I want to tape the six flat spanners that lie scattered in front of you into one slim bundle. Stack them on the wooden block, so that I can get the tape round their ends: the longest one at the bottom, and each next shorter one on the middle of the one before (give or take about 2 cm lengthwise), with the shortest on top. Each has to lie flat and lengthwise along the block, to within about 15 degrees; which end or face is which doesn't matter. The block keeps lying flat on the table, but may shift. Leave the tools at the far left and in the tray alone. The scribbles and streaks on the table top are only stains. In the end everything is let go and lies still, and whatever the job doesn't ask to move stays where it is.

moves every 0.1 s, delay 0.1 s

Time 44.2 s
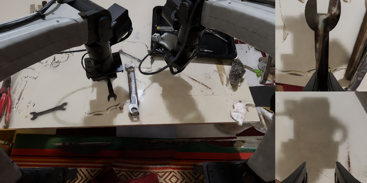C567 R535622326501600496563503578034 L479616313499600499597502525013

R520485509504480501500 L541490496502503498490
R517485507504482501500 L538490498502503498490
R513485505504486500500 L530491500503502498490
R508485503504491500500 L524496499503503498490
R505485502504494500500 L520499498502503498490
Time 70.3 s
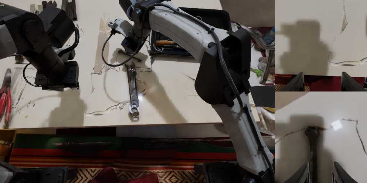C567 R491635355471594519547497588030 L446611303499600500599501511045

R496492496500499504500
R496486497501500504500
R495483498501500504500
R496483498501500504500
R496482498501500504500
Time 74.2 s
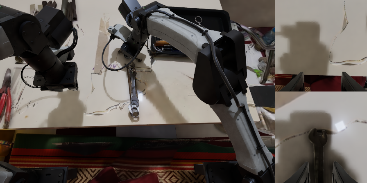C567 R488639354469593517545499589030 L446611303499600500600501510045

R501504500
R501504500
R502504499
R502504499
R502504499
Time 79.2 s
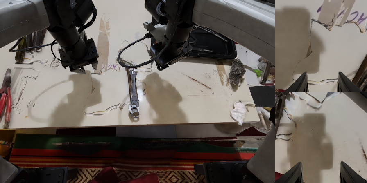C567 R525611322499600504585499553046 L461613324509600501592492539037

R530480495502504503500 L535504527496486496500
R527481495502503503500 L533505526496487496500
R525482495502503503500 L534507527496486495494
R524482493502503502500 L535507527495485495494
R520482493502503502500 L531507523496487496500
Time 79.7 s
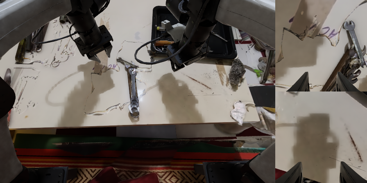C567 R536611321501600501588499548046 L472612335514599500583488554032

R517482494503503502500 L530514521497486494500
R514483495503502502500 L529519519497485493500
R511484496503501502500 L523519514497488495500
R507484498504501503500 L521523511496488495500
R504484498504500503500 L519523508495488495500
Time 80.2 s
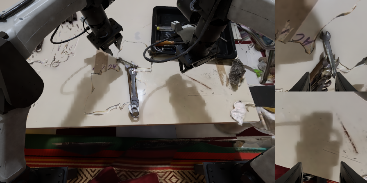C567 R541610320502600499589499545046 L479616343520598502572484567032

R503484498504500503500 L518522507495488495500
R502484498505500503500 L514523503493488496500
R502484499505500503500 L511522501493489497500
R502486499504500503500 L509521500492490498500
R501491500 L507520499493492499500
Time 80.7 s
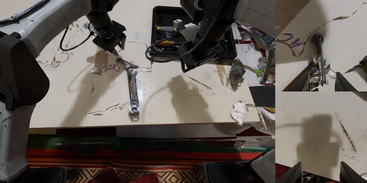C567 R542607320500600503589499545046 L482620345525597501561483577032

R500498500 L506521499493493499500
L505519500494493499500
L504519500495494499500
L504520499496496499500
L503521497495497500500
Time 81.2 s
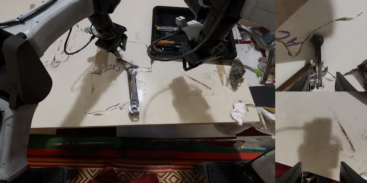C567 R542606320499600503589499545046 L483623346527596501556484581032

L502520494494498501500
L502517496495499501500
L501517496496499501500
L502517496496499501500
L501517495495499501500
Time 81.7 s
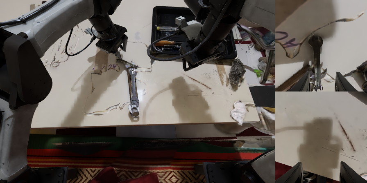C567 R542606319499600503589500545046 L483624345527596500555484582032

L501515495496499501500
L501514496496499501500
L501511497497500501500
L500506499
L500501500
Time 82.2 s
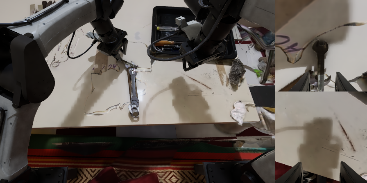C567 R542606319499600503589500545046 L483628344526596496554488583032

L501497501
L501497501
L501497501
L501497501
L501497501
L500497501
L501497501
L501497501
L500497501
L501501501500501500500
L501504502500502501500
L501508502
L501514501499503502500
L500515498498503502500
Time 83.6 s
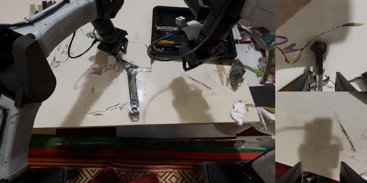C567 R542606319499600503589500545046 L483628345526596497554488583032

L500515499498503502500
L500513499498502502500
L500512500499502502500
L500512499499502502500
L500509499
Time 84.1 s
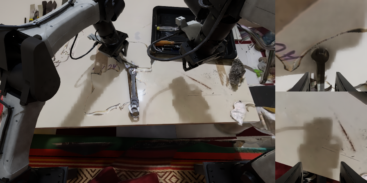C567 R542606319499600503589500545046 L483632345525597494555490583032

L500508499
L500507500
L500506500
L500506499
L500506499
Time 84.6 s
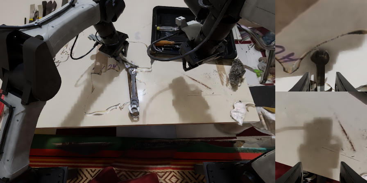C567 R542606319499600503589500545046 L483632345525597494555491583032

L500504499
L501502499
hold
hold
hold
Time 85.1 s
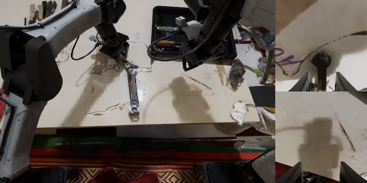C567 R542606319499600503589500545046 L484633345525597493557491582032

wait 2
L499502500
L499504500
L499505499
L499506499
L499506499
L499506498
L498506498499500501469
L498506498499500501469
L499505498499500501490
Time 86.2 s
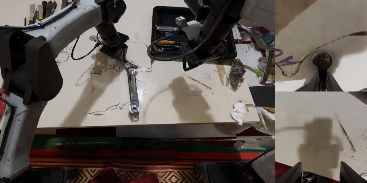C567 R542606319499600503589500545046 L484633345524597494557491582000

L498506497
L498506497
L498506497
L498505497
L498505497
L498505497
L498505497
L498505497
L498505497
L498505497
L498505497
L498505497
L498505497
L499505497
L498505497
L498505497
L499497498
L500489500500500500500
L501484502502502499531
L503479506504505498531
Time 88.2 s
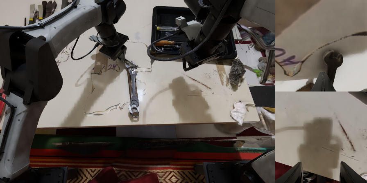C567 R542606319499600503589500545046 L483634344523597492557493582012

L505478509506508498519
L506480510507510497500
L505486508506510497500
L504489507506509498500
L504491506505507498500
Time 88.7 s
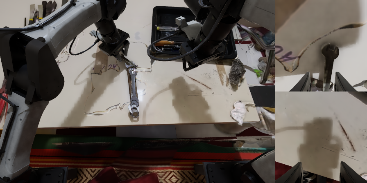C567 R542606319499600503589500545046 L484631346524597494565489575030

L504491505504504498500
L503491504503502498500
L503491504503501498500
L503491504503501498500
L503491503
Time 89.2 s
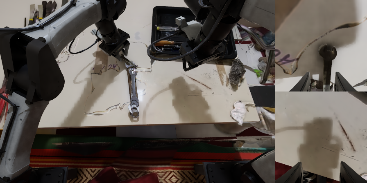C567 R542606319499600503589500545046 L484631346524597495567487573030

L502491501
L502491502
L502491501
L502491501
L502492501
L502492502
L501492502
L501492502
L501492502
L501492502
L501493502
L501493502
L501495502
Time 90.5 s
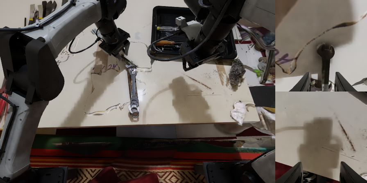C567 R542606319499600503589500545046 L484630346525597496567486573030

L500497501
hold
hold
hold
L500502499
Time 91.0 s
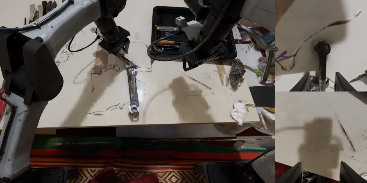C567 R542606319499600503589500545046 L485628347525597497567485572030

L500502499
L500502499
L499502499
L499502499
L499502499
L500502499
L501507500499502501500
L503512501500505501500
L504516502500505501500
L503521500499504502500
L502522500498503502500
L501525501497502502500
L500528501497501502500
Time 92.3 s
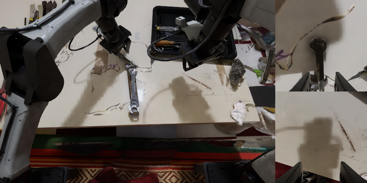C567 R542606319499600503589500545046 L486627347526597498570483569030

L500529500496501503500
L499530498496501503500
L499531498495500503500
L499530497495500503500
L499530497495500503500
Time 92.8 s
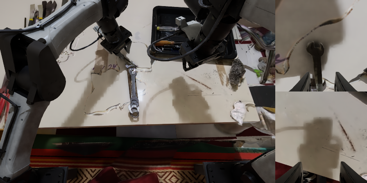C567 R542606319499600503589500545046 L486629348526597498571483568030

L499528497496500503500
L499525498496500503500
L499525497496500503500
L498525497496500503500
L498525497496500503500
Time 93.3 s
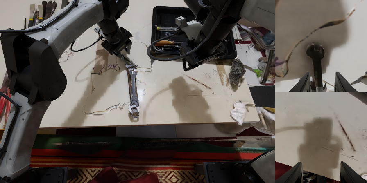C567 R542606319499600503589500545046 L486631348525597497571483568030

L498522497496500503500
L498514498
L499504501
L499504500
L499504500
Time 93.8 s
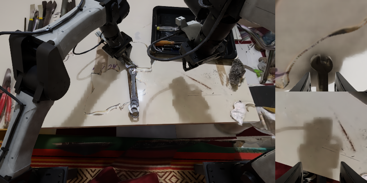C567 R542606319499600503589500545046 L486635347524597494571487569031

L499504500
L499504500
L499504500
L499503499
L499503499
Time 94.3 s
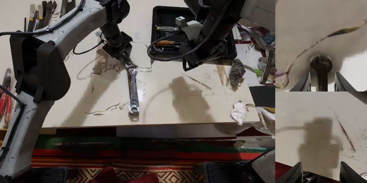C567 R542606319499600503589500545046 L486635347524597494571487569031

L499503499
L499503499
L499503499500500500469
L499503499500500500469
L499502498499500500490
L499502497499500500490
L499502497499500500490
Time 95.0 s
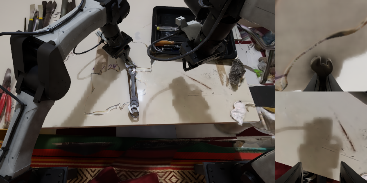C567 R542606319499600503589500545046 L486636348523597495571486569011

L499502497
L499502497
L499502497
L499502497
L499502497
L499502497
L499502497
L499502497
L499502497
L499502497
L499502497
L499502497
L499502497
L499494498500497500491
L500486500501493499491
L500475500502493498491
L500464500503493497491
L501454498504495497491
L502443497506497496491
L504434495509501495491
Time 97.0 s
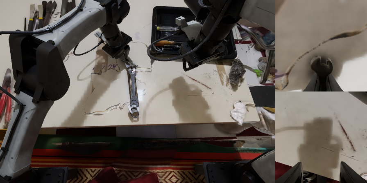C567 R542606319499600503589500545046 L485635347522597495568489572011

L507426494511505494491
L508427488511509495491
L509434485510512497491
L509443481509514499491
L509450480508515500491
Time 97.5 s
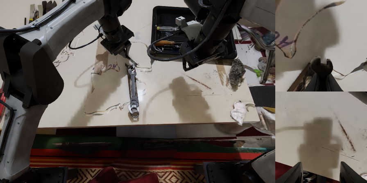C567 R542606319499600503589500545046 L487623341520598497576487564011

L509452480508516500491
L508453479508518501491
L508453479510518501491
L509453479511519500491
L508454477511519499491
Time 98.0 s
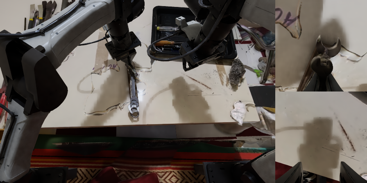C567 R542606319499600503589500545046 L491620332510599495589493545011

L506458476511519499491
L505464478511518499491
L505469479510518499491
L504472481510516499491
L504475483509514498491
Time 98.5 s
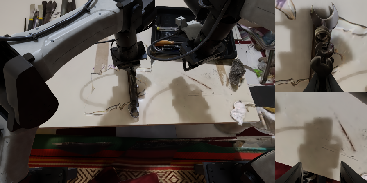C567 R542606319499600503589500545046 L495619323505600499597496522011

L502478487508512498491
L502481491507510497491
L500478496506506496491
L500477498506503495491
L501476500506502494491
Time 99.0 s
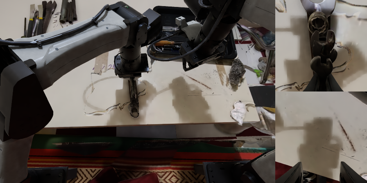C567 R542606319499600503589500545046 L495623319501600501599499511011

L501476500505501494491
L501475499505501494491
L501478499504500494491
L501480499504500495491
L500482499503500495491
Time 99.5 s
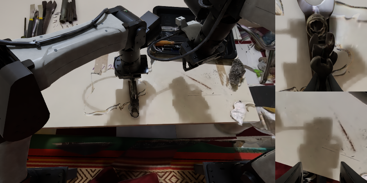C567 R542606319499600503589500545046 L495624319503600503599497510011

L500483498503500496491
L499484498502500496491
L499484498502500497491
L499484497502500497491
L499484497502500497491
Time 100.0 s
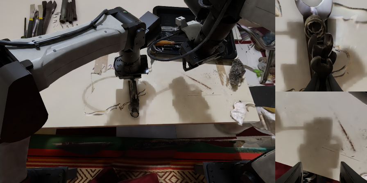C567 R542606319499600503589500545046 L496624319504600504599496510011

L499483497501500497491
L498484497501500497491
L499483498502500497491
L499484498501500497491
L500485499501500497491
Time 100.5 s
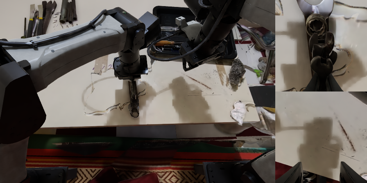C567 R542606319499600503589500545046 L495624319504600504599496510011

L501486500502500497491
L502488501502500497491
L501493500
hold
hold
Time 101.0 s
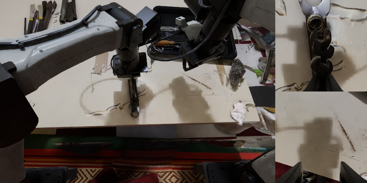C567 R542606319499600503589500545046 L495620319506600507599494510011

hold
L501504501
L501506501498499501491
L501509501
L502511502
L503513503498499501491
L503516503
L503517504
L502517504498499502491
L502517503498499502491
L502516504498499502491
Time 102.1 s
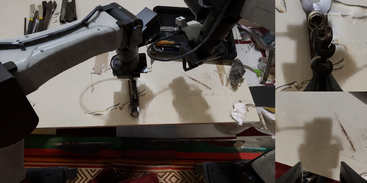C567 R542606319499600503589500545046 L495621318505600505599494510011

L502515504
L503515504
L502511504
L503504504
L501502503
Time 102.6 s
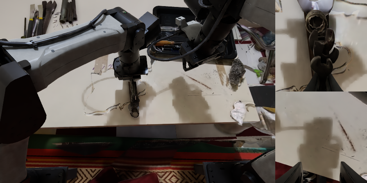C567 R542606319499600503589500545046 L495624318504600503599496510011

L501501502
hold
hold
hold
hold
